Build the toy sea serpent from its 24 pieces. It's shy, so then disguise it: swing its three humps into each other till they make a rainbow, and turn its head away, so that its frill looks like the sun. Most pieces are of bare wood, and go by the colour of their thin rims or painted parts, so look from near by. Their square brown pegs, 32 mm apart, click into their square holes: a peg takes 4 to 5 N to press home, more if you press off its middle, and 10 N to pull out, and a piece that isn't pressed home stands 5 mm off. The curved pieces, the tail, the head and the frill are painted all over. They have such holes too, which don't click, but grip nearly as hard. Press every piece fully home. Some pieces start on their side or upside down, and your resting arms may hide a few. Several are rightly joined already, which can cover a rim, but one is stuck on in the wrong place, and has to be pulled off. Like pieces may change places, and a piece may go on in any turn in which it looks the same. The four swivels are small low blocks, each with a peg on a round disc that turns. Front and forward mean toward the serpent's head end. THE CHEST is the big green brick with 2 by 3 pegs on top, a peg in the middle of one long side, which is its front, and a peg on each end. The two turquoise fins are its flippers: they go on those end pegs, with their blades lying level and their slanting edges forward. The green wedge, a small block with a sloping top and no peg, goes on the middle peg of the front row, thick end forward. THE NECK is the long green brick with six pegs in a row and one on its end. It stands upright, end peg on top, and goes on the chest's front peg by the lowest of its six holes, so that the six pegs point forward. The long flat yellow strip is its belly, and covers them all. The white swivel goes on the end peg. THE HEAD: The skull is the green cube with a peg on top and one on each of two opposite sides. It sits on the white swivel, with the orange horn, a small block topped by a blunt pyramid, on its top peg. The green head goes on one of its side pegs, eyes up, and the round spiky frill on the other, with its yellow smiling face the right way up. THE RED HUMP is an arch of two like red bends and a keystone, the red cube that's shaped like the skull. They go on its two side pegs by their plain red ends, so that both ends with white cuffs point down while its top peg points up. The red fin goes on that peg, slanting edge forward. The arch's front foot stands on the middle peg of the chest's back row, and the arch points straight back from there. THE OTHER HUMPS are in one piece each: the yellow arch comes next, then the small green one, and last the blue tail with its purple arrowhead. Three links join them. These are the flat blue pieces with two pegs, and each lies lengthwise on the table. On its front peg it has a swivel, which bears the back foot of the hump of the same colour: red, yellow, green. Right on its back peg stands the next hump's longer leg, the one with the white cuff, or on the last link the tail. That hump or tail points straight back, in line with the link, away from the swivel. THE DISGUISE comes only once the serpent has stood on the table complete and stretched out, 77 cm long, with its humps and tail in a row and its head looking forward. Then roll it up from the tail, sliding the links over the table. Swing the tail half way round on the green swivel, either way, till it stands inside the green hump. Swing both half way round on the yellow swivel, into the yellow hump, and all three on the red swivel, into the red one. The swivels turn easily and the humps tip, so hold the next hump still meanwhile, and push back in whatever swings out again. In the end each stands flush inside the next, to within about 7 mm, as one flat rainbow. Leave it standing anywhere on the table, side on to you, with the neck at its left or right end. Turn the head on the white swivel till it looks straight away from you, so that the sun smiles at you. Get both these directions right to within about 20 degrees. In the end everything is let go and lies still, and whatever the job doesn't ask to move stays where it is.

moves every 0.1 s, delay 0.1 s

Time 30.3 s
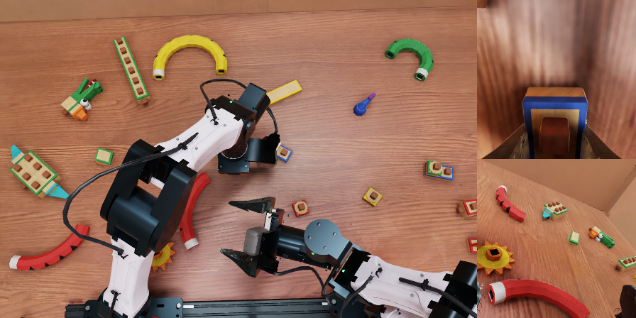C571 R491695283405516528518456588091 L494732326499600501501501400031

hold
hold
L501499500501500500532
L501499500501501500532
